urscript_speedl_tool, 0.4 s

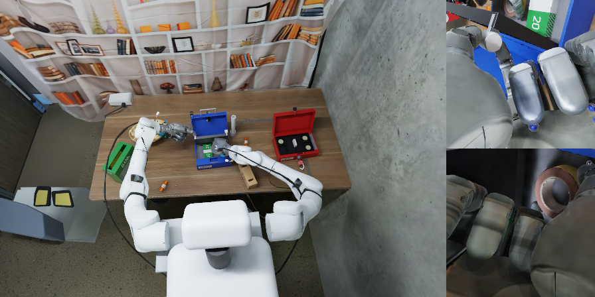R -23 1294 693, 25 79 56, 84 11 -53, 52, tips -60 -130 238, -59 -193 237, -27 -142 136, -6 -143 132, 16 -145 129. L -166 1174 720, 92 20 -34, -5 91 42, 16, tips -46 156 224, -45 182 225, -21 153 127, 0 156 123, 20 157 118. Camera 1345, -1 88 47, 100 1 0

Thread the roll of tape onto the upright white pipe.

speedl(in_tool([0.004, -0.001, -0.005, -0.01, 0.00, -0.01]), a=5) # right
rq_move(232) # right
set_thumb([0.000, 0.000, 0.000]) # right
set_index([0.000, 0.000, 0.000]) # right
set_middle([0.000, 0.000, 0.000]) # right
set_ring([0.000, 0.000, 0.000]) # right
set_little([0.000, 0.000, 0.000]) # right
speedl(in_tool([0.000, 0.000, 0.000, 0.00, 0.00, 0.00]), a=5) # left
rq_move(255) # left
set_thumb([0.000, 0.000, 0.000]) # left
set_index([0.000, 0.000, 0.000]) # left
set_middle([0.000, 0.000, 0.000]) # left
set_ring([0.000, 0.000, 0.000]) # left
set_little([0.000, 0.000, 0.000]) # left
